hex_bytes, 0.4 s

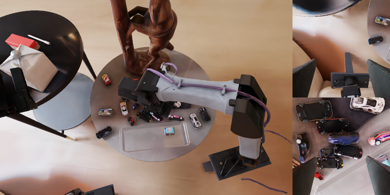R 38 653 275, 24 88 41, 88 -1 -48, 84. L -341 419 169, -15 87 47, 96 1 28, 87. Camera 738, 0 90 43, 100 0 0

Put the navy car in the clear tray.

8038027FE800800800058800800800800800800000
